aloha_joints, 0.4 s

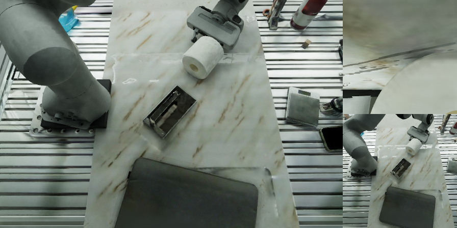R joints 35 61 4 -82 -17 69 38, 384 226 52, -58 -77 -26, 80 -60 0, 56. Camera 279 -318 709, -1 38 -92, 100 0 -1
[0.614, 1.072, 0.065, -1.433, -0.304, 1.203, 0.661, 0.72]

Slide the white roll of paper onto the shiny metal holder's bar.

[0.610, 1.072, 0.070, -1.433, -0.308, 1.203, 0.661, 0.70]
